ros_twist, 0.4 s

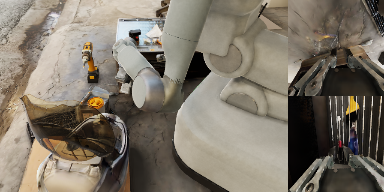R 274 -143 60, 4 29 -96, 61 -76 -21, 26. L 346 48 71, 11 -29 -95, 96 29 2, 20. Camera -210 729 795, 45 -62 -65, -81 -58 0

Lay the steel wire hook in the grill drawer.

right_twist: {linear: {x: -0.001, y: 0.000, z: 0.000}, angular: {x: 0.00, y: 0.00, z: 0.00}}
right_gripper: {position: 0.026}
left_twist: {linear: {x: 0.003, y: 0.000, z: -0.026}, angular: {x: -0.01, y: 0.04, z: 0.11}}
left_gripper: {position: 0.019}
